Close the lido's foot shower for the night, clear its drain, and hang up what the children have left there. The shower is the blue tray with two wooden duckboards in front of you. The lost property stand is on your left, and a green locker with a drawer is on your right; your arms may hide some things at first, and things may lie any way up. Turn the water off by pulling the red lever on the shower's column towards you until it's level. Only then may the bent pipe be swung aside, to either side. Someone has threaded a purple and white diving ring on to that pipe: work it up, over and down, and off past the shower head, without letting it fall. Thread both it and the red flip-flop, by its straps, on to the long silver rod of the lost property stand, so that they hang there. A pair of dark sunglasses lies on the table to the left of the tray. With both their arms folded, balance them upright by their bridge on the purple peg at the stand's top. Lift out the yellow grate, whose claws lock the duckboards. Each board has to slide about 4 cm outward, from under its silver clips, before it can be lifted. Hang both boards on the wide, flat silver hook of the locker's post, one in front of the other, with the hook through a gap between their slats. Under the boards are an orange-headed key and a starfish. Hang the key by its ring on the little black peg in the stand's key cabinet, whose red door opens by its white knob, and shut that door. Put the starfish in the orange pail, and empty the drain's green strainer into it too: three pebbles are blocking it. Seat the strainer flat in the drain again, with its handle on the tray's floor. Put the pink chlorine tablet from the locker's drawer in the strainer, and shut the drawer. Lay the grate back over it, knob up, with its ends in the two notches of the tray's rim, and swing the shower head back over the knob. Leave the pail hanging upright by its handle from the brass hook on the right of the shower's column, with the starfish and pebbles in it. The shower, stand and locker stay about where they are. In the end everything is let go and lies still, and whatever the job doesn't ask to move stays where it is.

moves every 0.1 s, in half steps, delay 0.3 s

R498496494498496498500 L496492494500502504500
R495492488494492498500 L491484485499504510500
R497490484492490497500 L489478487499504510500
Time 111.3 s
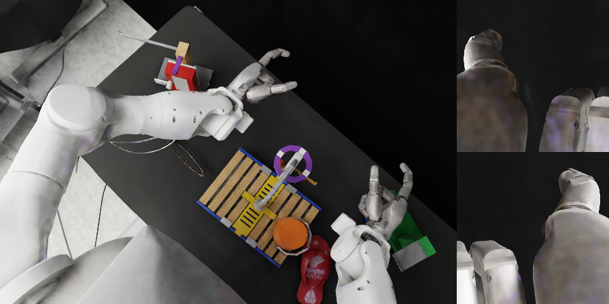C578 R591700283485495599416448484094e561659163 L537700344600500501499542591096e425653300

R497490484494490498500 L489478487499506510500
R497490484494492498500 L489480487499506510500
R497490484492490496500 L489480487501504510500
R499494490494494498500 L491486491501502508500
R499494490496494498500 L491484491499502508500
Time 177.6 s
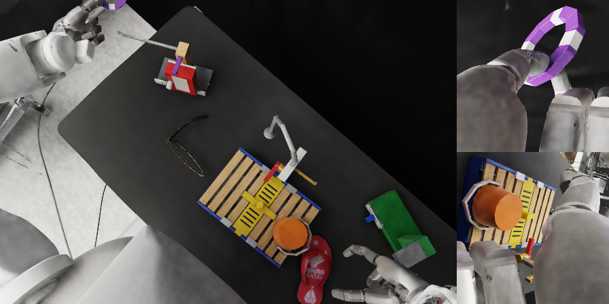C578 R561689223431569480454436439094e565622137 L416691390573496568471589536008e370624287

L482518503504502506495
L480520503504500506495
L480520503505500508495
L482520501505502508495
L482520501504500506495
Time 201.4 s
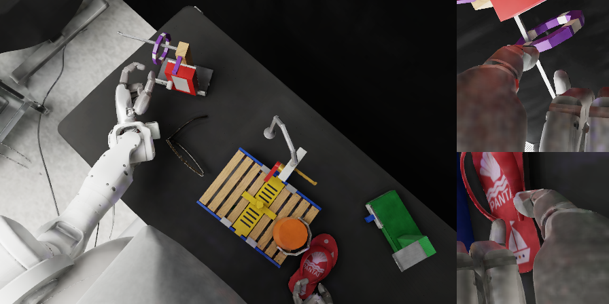C578 R557740212529548583595498468001e560641129 L443716355563494577426526562026e402692235

R500500500
R500500500
hold
hold
hold
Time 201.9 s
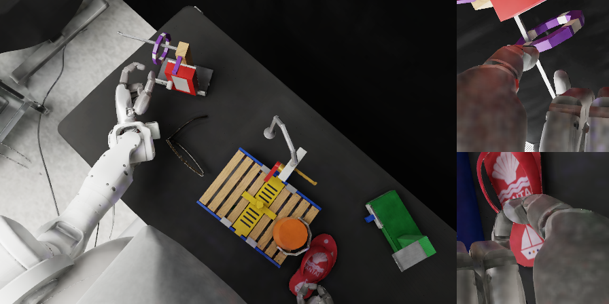C578 R557737212529548583595498468000e559638126 L443716355563494577426526562026e402692235

hold
R498500502494508504519
R494502502487514509519
R496504500490514507512
R496504500490514507521
R496504500487516509520
R496504500490514507509
R494504502490514507521
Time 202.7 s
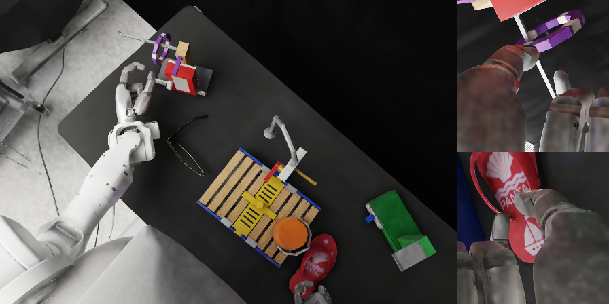C578 R556738212534557574591501458026e559638126 L443716355563494577426526562026e402692235

R494504502487516509520
R496502502490514507509
R496502502490514507521
R496504500487516509520
R496504500490514507509
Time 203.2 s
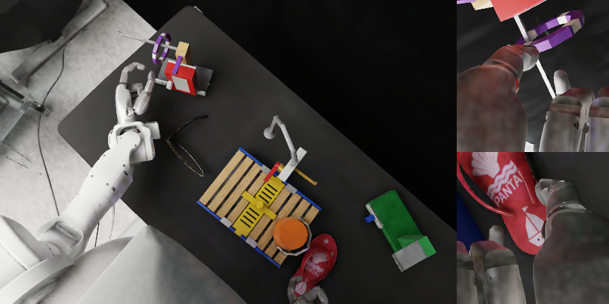C578 R554739212539568562584503445054e558638125 L443716355563494577426526562026e402692235

R498502502496506504500
R493510490494502504500
R496506494
R496504494
Re508492506
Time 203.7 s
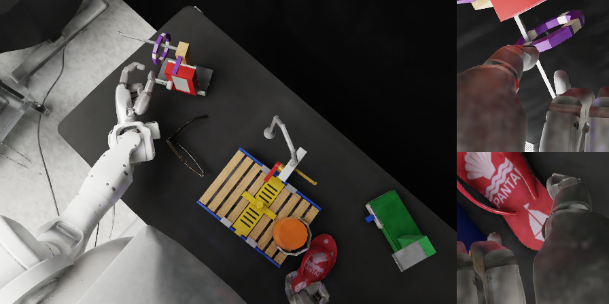C578 R554739213541573554578503438073e556640123 L443716355563494577426526562026e402692235

Re507492508
Re507492508
Re507492508
Re507492508
Re507492508
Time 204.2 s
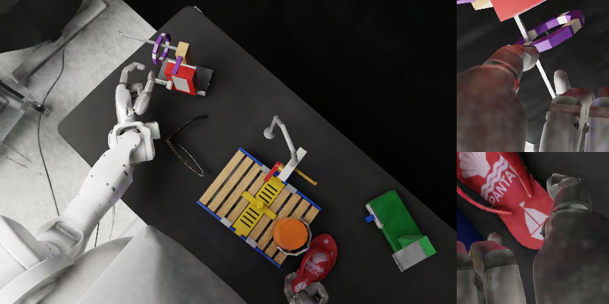C578 R554739212540574554578502438073e556641122 L443716355563494577426526562026e402692235

R500506504
R501510510
R501510510
R501510508
R501508508
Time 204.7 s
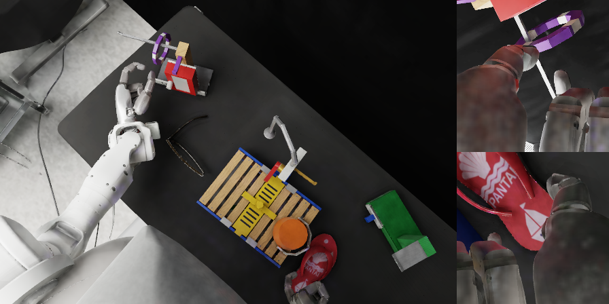C578 R554741213540574554578502438073e556642123 L443716355563494577426526562026e402692235

R500506506
R500504506
R502506506
R502506506
R502506506
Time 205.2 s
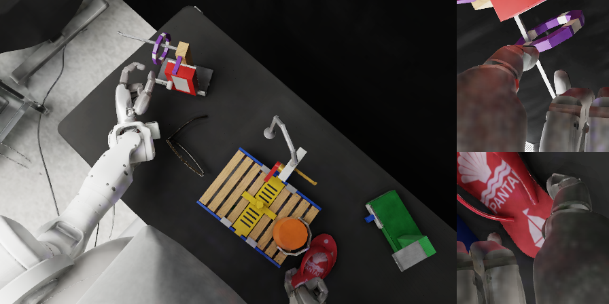C578 R554742215540574554578502438073e556644124 L443716355563494577426526562026e402692235

R502506504
R500504504
R502504504
R502506504e492514496
R502506506e492516496
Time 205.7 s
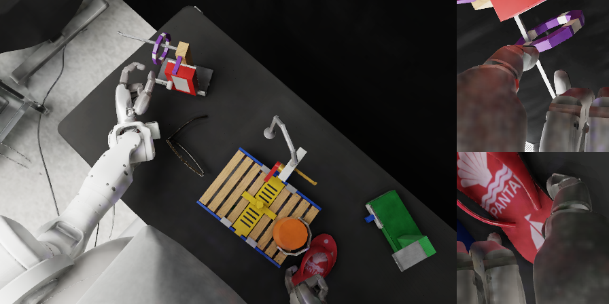C578 R555744216540574553578502438073e556646125 L443716355563494577426526562026e402692235

R498510500
R500506502500500500489
R500506500500500500489
R500504500500500500482
R500502500500500498486
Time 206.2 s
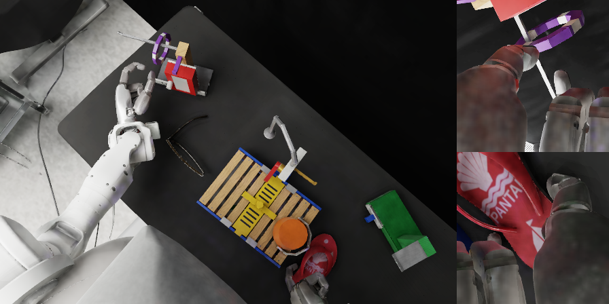C578 R555745217540574553578502438071e555648125 L443716355563494577426526562026e402692235

R500502498500502498460
R498500498500500500460
R498500498500500500460
R498500500500500500460
R500500500500500500460
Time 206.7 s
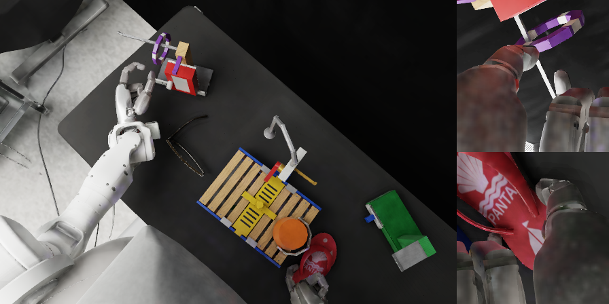C578 R556745217541574554578502437057e555648125 L443716355563494577426526562026e402692235

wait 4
R498494500
R498486500
R502480498
R504476500500500500460
R504472500500500500472
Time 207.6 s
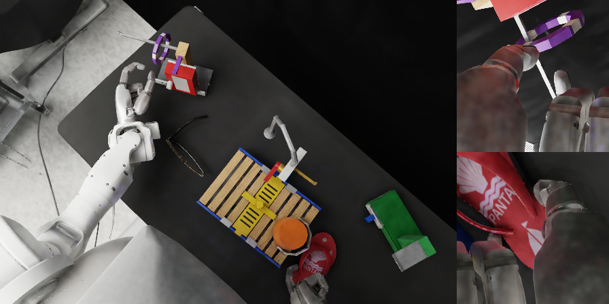C578 R555744217541574554578502438048e554648124 L443716355563494577426526562026e402692235

R498478494
R496486494
R494500494
R500500500
R500500500
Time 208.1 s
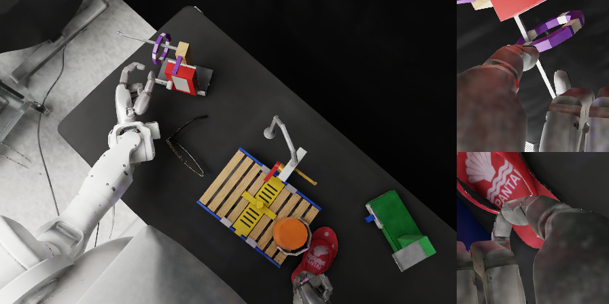C578 R555737217541574554578502438000e552647120 L443716355563494577426526562026e402692235

R498502498
hold
hold
hold
R505500508502496498519
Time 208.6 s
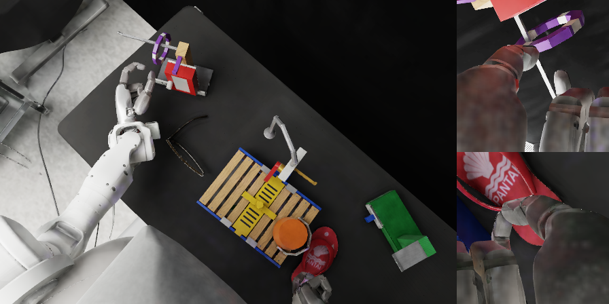C578 R555738216540574554578503438000e550649119 L443716355563494577426526562026e402692235

R511500517504494494519
R507500512504496496511
R507500510502496498521
R509500513502494496520
R507498512504496496509
R507498512504496496521
R507500512502496496520
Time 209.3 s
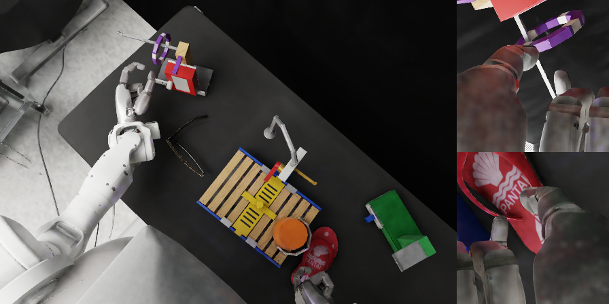C578 R557738220540571558581501442034e550651120 L443716355563494577426526562026e402692235

R507500512502496498509e492518501
R505500508502496498500e490518499
R502502506502496498520
R504500506502496498519
R505498508502498498508
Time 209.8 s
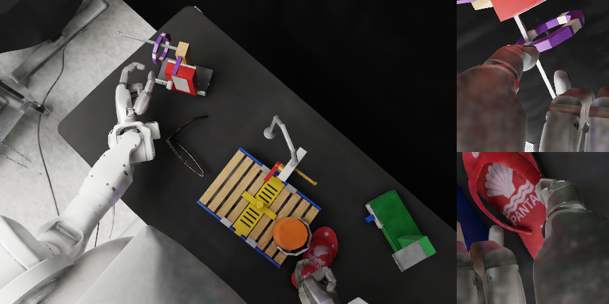C578 R559738223540568561583501445053e549654121 L443716355563494577426526562026e402692235

R505500508502498498500
R504500506502498498500
R504498506502498498500
R504500506502498498520
R504500506502498498520
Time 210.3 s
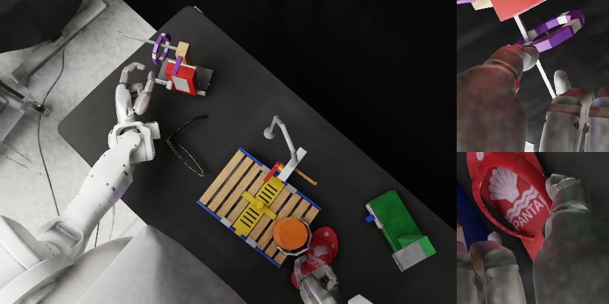C578 R560738224540567563585500447071e549656122 L443716355563494577426526562026e402692235

R503500508500496498509
R505500508500496498500
R506500506502498498500
R504500506502498498500
R502498504
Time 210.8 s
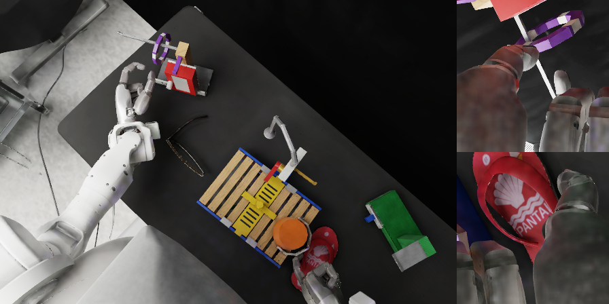C578 R562738226539565565586499449090e549657123 L443716355563494577426526562026e402692235

hold
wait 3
R502504504
R506508506500498500500
R506508506
R503508508
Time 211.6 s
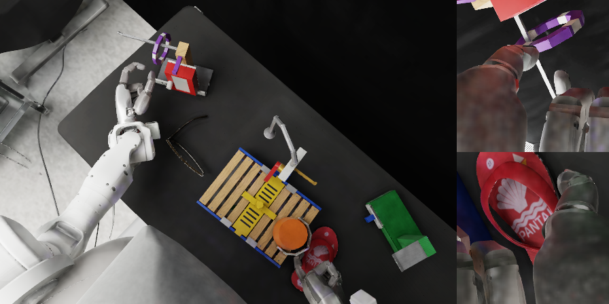C578 R562738227539564566586499450090e549658124 L443716355563494577426526562026e402692235

R502508506
R502506504500498500500
R502504504
R502504506
R504506506
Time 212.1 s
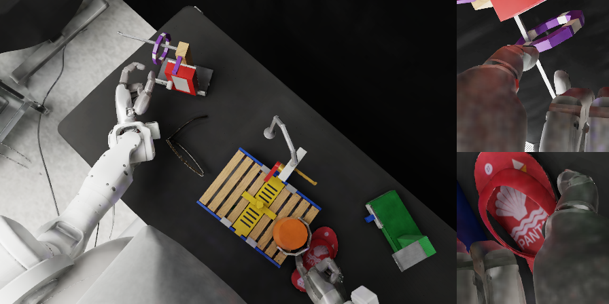C578 R564740229538564566587498451090e549661126 L443716355563494577426526562026e402692235

R504506504
R502506504
R502506504
R504506502e508496506
R504506502e509494509
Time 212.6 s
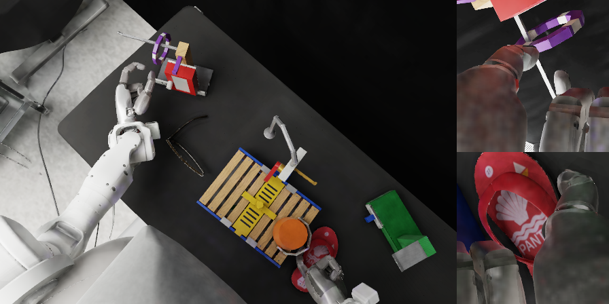C578 R564741230538564567587499451091e549662128 L443716355563494577426526562026e402692235

R506502506
R502504506
R502504504
R500502500500498500492
R500500500500498500492
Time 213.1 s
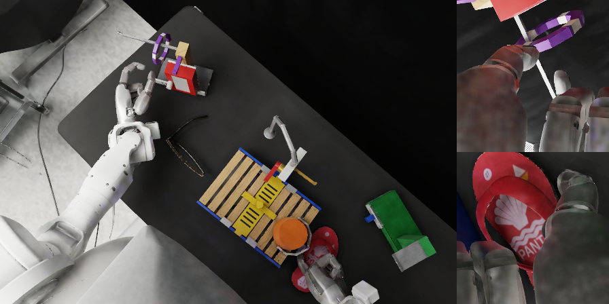C578 R565743231538564566587499451091e550662129 L443716355563494577426526562026e402692235

R500500500500500500484
R500500500500500500484
R500500500500500500484
R500500500500500500484
R500502500500500500484
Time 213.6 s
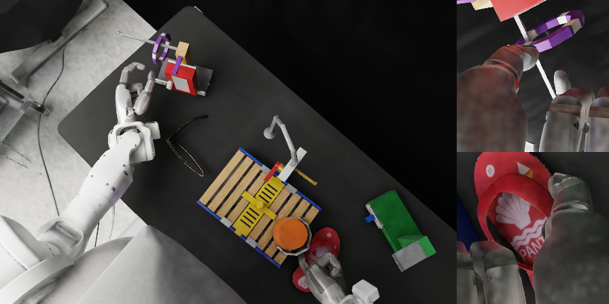C578 R565743231538564567588499452072e550663130 L443716355563494577426526562026e402692235

R500500500500500500484
R500500500500500500484
R500500500500500500484
R500500500500500500484
R500500500500500500492
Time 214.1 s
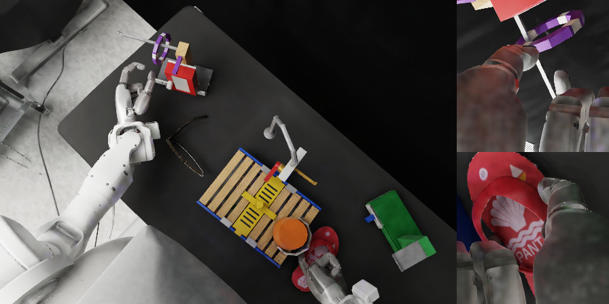C578 R565743231538564567588499452061e549663130 L443716355563494577426526562026e402692235

R500500500500500500492
R500500500500500500492
hold
hold
hold
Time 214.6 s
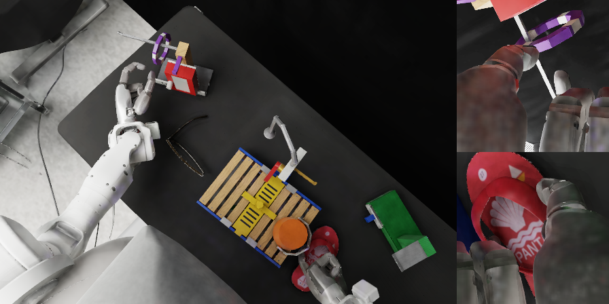C578 R565743231538564567588499452060e550662129 L443716355563494577426526562026e402692235

R502492498
R504484496
R506480494
R508478493
R511478491
R513478489
R511482491
R504492496
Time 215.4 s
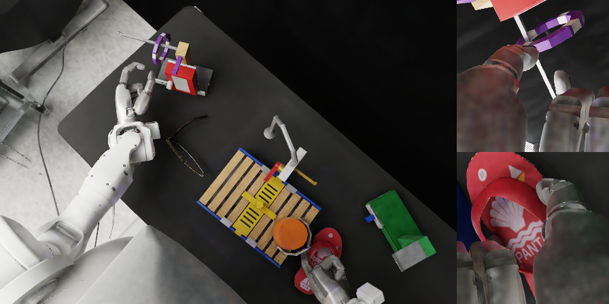C578 R567738230538564567588499452060e551659128 L443716355563494577426526562026e402692235

hold
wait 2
R506490494 L502488500502508504500
R511482491502500498490 L502476502502516506500
R515480489 L502474504501516508500
R515480487 L504474502501516508500
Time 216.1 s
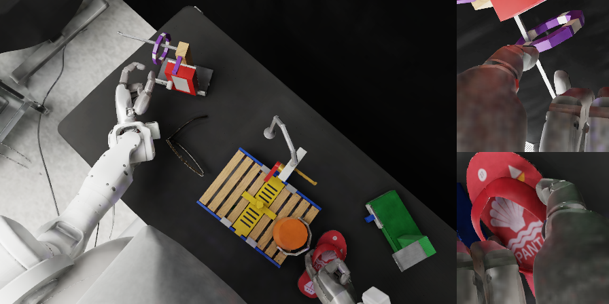C578 R568735228538564567588499452060e551656126 L443715355565494576427525564026e401692235

R508486493 L502484500502510504500
R504486500504500494490 L502484502502510504500
R504480506507500488490 L504476502502516506500
R506480504507502488490 L502472502501516508500
R506478504509502491490 L504474502501516508500
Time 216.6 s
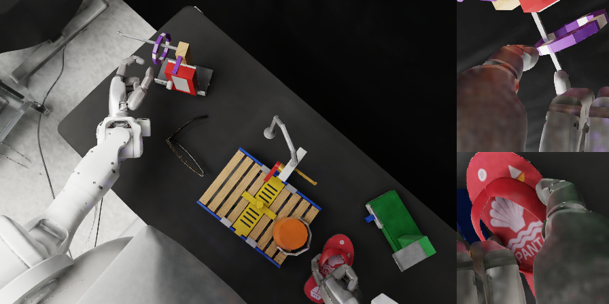C578 R571730226539562568588497452060e552652124 L444709355574497567435520573026e393689237

R504486502504500494490 L502484502500512504500
R501486508505500490490 L502482502500510504500
R499480512509502487490 L504476502502514506500
R501478512511502485490 L504472502501516508500
R501478514511500485490 L504474502501516508500
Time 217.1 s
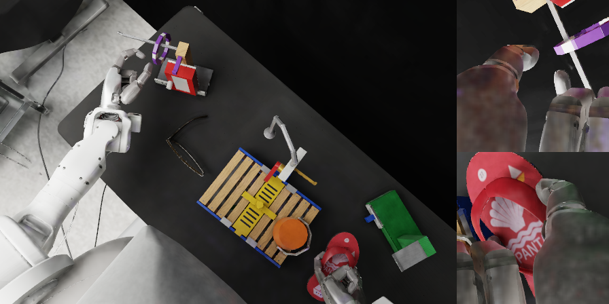C578 R572725228545553571587492451060e552650122 L445703356583501556445516582026e386686239

R499486508507500490490 L502484502502510504500
R499484508507502490490 L504484500502510504500e477484515
R501478512511502487490 L508478497502516506500e471478518
R499478514511502485490 L510476497502518506500
R499476514511502485490 L510476497502516506500
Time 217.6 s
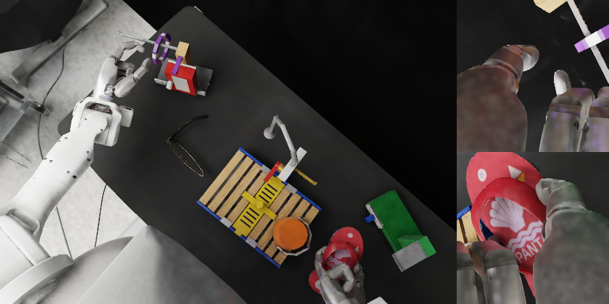C578 R572720231552541575585486449059e552648121 L446697356589505545454512588026e380682243

R499486508506500492490 L506486498502510504500
R499488508505500490490 L508488497500510504500
R497480512509502485490 L515484491502514506500
R497478512511502485490 L517482491501516508500
R497478512511502487490 L517480491502516506500
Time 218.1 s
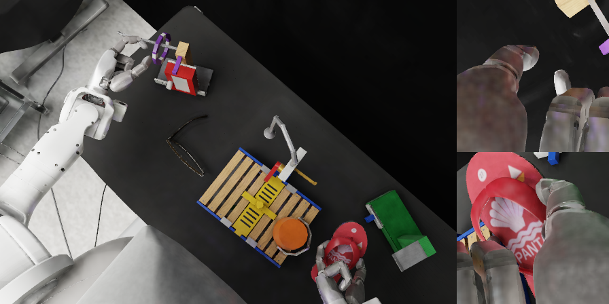C578 R572715234557529577582480447059e551648120 L448692355594509533466509594026e375677247

R497486508506502492490 L510488495502508504500
R496488506506500492490 L513492491502508504500
R495484510509500489490 L517490487502512504500
R495482510509502487490 L521488485502512504500
R495482510509502487490 L521490485502512506500
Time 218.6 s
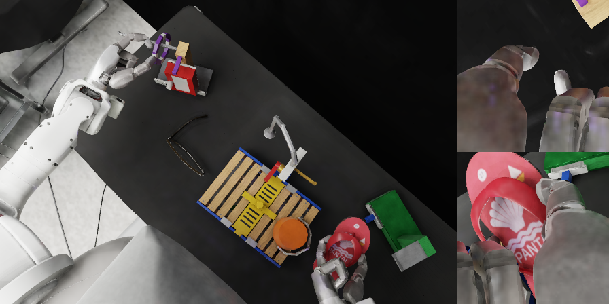C578 R571709237560515578579475444059e551648120 L452688353597513522477506597026e372674250

R495484510507502488490 L519492485502512506500
R495486510507502490490 L521492485502510504500
R496486508507502490490 L523496483500510504500
R496486506507502490490e504498504 L521496483500510504500
R496488506507502490490 L521496485502508504500
